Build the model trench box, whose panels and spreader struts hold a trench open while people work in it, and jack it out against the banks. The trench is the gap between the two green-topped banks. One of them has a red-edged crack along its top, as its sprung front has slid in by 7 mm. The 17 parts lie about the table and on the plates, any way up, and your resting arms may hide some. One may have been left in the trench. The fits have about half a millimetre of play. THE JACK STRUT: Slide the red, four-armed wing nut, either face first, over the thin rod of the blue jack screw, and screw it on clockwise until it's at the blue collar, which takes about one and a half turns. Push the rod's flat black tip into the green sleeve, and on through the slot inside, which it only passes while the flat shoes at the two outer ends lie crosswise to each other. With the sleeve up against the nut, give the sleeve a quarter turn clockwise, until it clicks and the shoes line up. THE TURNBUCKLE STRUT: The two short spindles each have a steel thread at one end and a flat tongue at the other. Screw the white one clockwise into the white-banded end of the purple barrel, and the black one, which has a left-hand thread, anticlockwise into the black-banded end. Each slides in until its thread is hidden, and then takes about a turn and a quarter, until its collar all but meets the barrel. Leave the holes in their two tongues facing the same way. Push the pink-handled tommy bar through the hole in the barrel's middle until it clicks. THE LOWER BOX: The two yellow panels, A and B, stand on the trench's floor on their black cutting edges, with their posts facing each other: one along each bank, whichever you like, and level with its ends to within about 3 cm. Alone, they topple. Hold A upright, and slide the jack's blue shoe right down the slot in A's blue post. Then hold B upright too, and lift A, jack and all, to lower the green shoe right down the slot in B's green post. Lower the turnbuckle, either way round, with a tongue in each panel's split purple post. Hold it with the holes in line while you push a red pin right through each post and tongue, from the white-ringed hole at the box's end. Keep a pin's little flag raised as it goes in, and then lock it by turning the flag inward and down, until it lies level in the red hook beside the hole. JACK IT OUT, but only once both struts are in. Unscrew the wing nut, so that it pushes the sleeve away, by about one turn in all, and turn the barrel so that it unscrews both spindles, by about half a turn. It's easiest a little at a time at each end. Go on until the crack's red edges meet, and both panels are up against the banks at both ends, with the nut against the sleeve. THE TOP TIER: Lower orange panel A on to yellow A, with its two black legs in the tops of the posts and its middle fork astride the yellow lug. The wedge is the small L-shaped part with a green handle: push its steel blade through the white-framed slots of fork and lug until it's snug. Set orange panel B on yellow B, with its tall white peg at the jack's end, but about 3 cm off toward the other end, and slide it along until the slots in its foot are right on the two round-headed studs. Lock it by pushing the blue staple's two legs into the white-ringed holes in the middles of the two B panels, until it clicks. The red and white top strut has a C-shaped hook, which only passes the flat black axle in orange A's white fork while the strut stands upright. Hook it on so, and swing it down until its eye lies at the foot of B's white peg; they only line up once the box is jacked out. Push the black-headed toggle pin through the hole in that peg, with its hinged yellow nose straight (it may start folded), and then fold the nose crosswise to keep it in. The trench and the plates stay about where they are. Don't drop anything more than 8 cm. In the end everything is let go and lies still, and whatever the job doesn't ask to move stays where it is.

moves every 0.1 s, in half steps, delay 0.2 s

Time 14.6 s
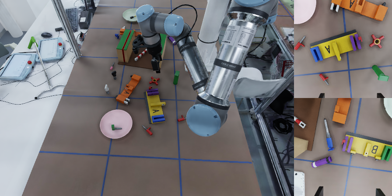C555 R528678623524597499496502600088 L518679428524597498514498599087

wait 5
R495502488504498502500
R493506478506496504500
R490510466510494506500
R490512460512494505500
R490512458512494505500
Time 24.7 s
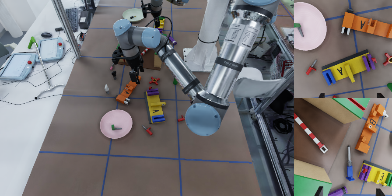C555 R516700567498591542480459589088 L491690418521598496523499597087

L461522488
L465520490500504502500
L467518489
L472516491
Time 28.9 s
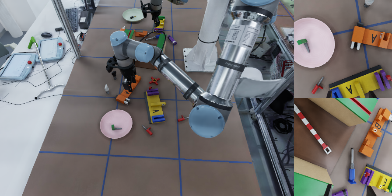C555 R515700566497593537475463589063 L480702414512599494525503597065

R488504493486484499486 L532510507499492520492
R488504493486484499494 L534510506499492520500
R486504491486484499500 L538512508499492520500
R486504491484482499500 L540512508499492522500
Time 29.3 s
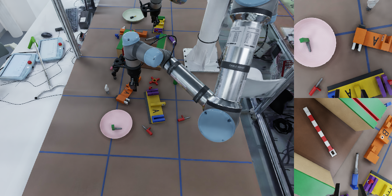C555 R513701565495595530466470589035 L485704414502600493520507598040

R485504489484482501500 L542514508501492522500
R488504491488484501500 L534510506501494518500
R488504491488486501500 L534510506501494518500
R488504491488486501500 L536510506501494518500
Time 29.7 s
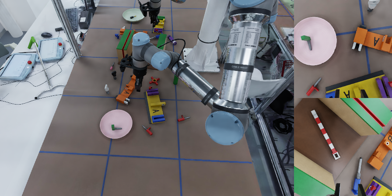C555 R511702564493597523459477588034 L490706415493599492516509598040

R486504491488484501500 L538512508501492518500
R486506491486484501500 L540514508501492520500
R484506491486484501500 L542514508501492520500
R486506491486484501500 L540514508501492520500
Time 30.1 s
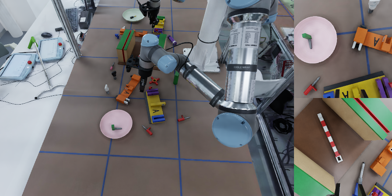C555 R510702563492598517454481587034 L494708415485599492512510599040

R486506491488484501500 L542514508501492520500
R485506489488484503500 L540516508501494520500
R485508489488484503500 L542518508501494520500
R485508489488484503500 L542518508503494520500
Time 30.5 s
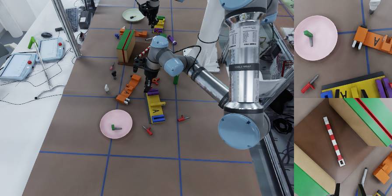C555 R508703562491599511448485584034 L499710416478597491508511599040

R483508489486484503500 L542518508503494520500
R484510491486484503500 L542518508503492520500
R488508493490488502500 L532514507503494514500
R488510493490486502500 L530516507503494514500
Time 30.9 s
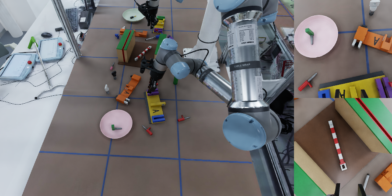C555 R506704560489599506443489581034 L504713417470595491505511599040

R488512493490486502500 L530518507503494516500
R486514491490484502500 L532520507503494516500
R486516491488484503500 L536522506503494518500
R486516491488484503500 L536524506503494518500
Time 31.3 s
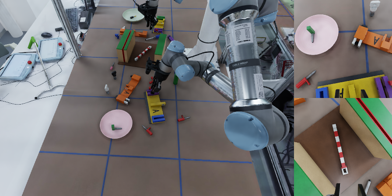C555 R505705559488599501439492579034 L508715417465593491502511599040

R486516491488484503500 L536524506503494518500
R486518491488484503500 L534526506503494520500
R486520491488484505500 L532528507503494520500
R486522491488484505500 L530530507503494520500
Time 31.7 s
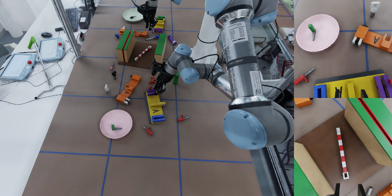C555 R503707558487599495433495574034 L513718418458590490498510600040

R488522491488484505500 L530532505503494520500
R488524491488484505500 L530536503503494520500
R488522491488484505500 L530536503503494520500
R490522492488486505500 L526538503503494518500
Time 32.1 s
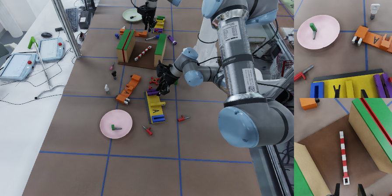C555 R501709557486598489428497570034 L516722419451586490495508600040

R490522494490488504500 L522540503505494518500
R492520494490488504500 L520542503505494518500
R492520496492490504500 L518542503505494518500
R494520496492490504500 L518544501505494520500
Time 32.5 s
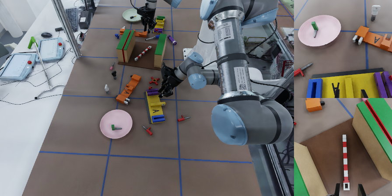C555 R500712556485597483424499565034 L520727419444582490492507599040

R494520496492490504500 L518544501503494520500
R496516496494492502500 L514536501503494516500
R496524494496494502500 L510536504503496514500
R496532492 L506536504503496514500
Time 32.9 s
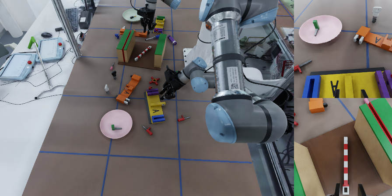C555 R499714555484596479422500562034 L522732419438578490489504599040

R494538490 L504538502503496514500
R493544488 L504540502505496514500
R493548488 L502540502505496514500
R496540490 L502534502505496512500
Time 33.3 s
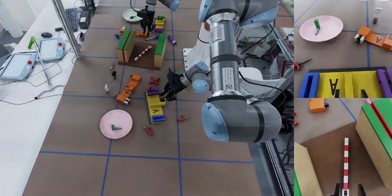C555 R498717554483596478421500561034 L523736419434574489487502599040

R495540488 L502524502502498508500
R493540488 L500514502
R493540488 L500508502
R493540488
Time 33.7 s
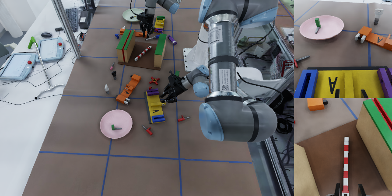C555 R497722554483596478420500561034 L523741419431571490485500599040

R495538488
R495536488
R495532488
R498528490
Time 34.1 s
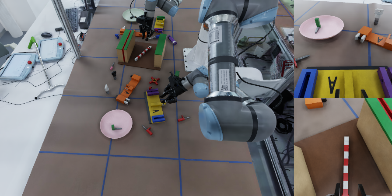C555 R496727553483596478420500561034 L523741419430571490485500599040

R498526490
R498524490
R498522490
R498520492
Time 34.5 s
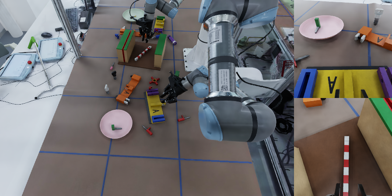C555 R496731552483596478420500561034 L523741419430571490485500599040

R498518492
R498516492
R500514492
R500514494
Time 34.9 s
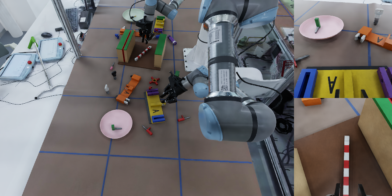C555 R495733551483596478420500561034 L523741419430571490485500599040

R500512494
R500512494
R500510494
R500510494
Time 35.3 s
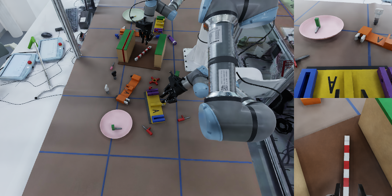C555 R495735551483596478420500561034 L523741419430571490485500599040

R500508494
R500508494
R500508494
R500508494
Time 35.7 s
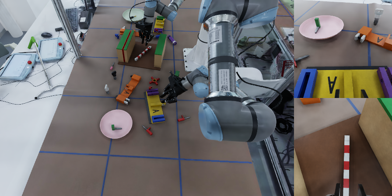C555 R495736550483596478420500561034 L523741419430571490485500599040

R500508494
R500508494
R500508494
R500508496
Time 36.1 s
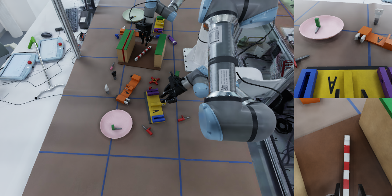C555 R495737550483596478420500561034 L523741419430571490485500599040

R502506496
R502504496
R502502496
R502502496
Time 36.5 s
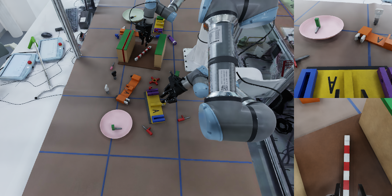C555 R495738550483596478420500561034 L523741419430571490485500599040

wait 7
R498510498 L494508498
R496522496 L486518499
R496532494 L480526497
R496538492 L478530497
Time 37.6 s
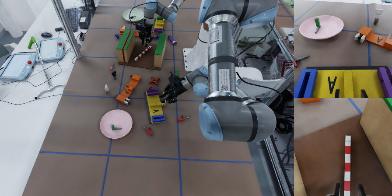C555 R495738549483596478420500560034 L523741419430571490485500599040

R496538492 L476530497
R496534494 L480526499
R496530494 L480524499
R496528494 L482522499
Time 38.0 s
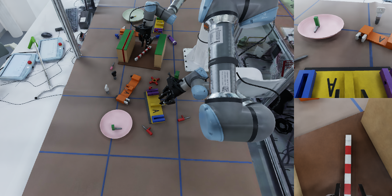C555 R494743548483596478420500560034 L521745419430571490485500599040

R496526494 L482522499
R496526494 L482520499
R496524494 L484518499
R496522496 L484516499
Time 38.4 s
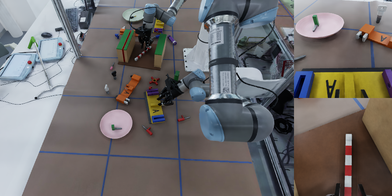C555 R494746548483596478420500560034 L518747419430571490485500599040

R496518496 L486514499
R498516496 L488514499
R498514498 L490512500
R498512498 L490510500
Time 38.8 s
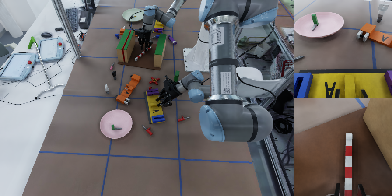C555 R493749547483596478420500560034 L516749418430571490485500599040

R498512498 L492510500
R498510498 L492510500
R498510498 L492508500
R498510498 L492508500
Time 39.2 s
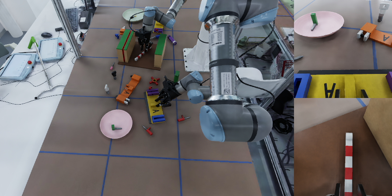C555 R493750547483596478420500560034 L515750418430571490485500599040

R500508498 L494508500
R500508498 L494508500
R500508498 L494508500
R500506498 L496506500
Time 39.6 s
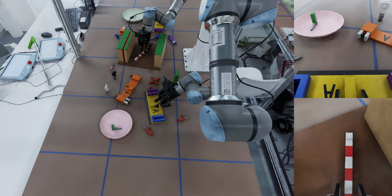C555 R493751547483596478420500560034 L514751418430571490485500599040

R498506498 L496506500
R498506498 L496506500
R498508498 L494506500
R498508498 L494506500
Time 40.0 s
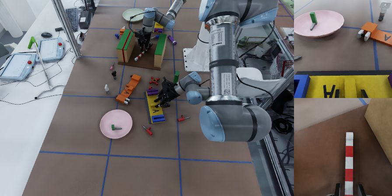C555 R493752546483596478420500560034 L514752418430571490485500599040

R500506498 L496504502
R500506500 L496504502
R500506500 L496506502
R500504500 L496504502
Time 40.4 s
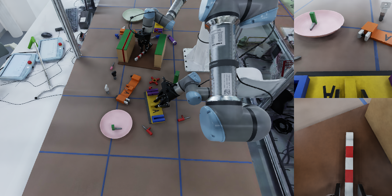C555 R493753546483596478420500560034 L513752418430571490485500599040

L498504500
R500502500502500498466 L498502500500500500460
R500502500500500498466 L500502500500500500460
R500500500500500498466 L500502500500500500460
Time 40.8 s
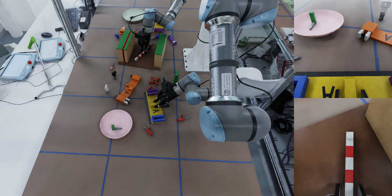C555 R493754546483596478420500561034 L513753418430571490485500599040

hold
R498500502500500500477 L500500500500500500468
R496500502500500500486 L500500500500500500479
R498500500500500500486 L500500500500500500479
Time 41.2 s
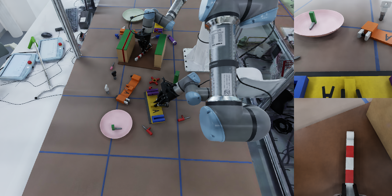C555 R493754546484596478420501560014 L513753418430571490485500599021

R498500500500500500486 L500500500500500500479
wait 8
R500490500 L500490500
R500480500 L500480500
R500440500 L500452500
R500402500 L500426500
R500366502 L497410516502500498490
